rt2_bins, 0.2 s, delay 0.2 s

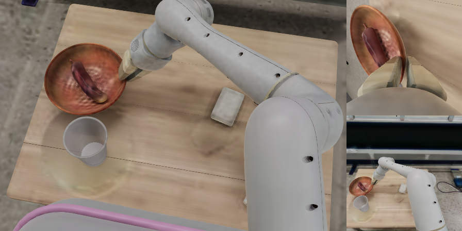R 658 264 81, -15 57 -81, 21 -78 -59, 8. Camera 131 43 1068, 40 7 -91, 17 -98 0

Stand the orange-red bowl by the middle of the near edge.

0 143 95 133 128 128 134 255
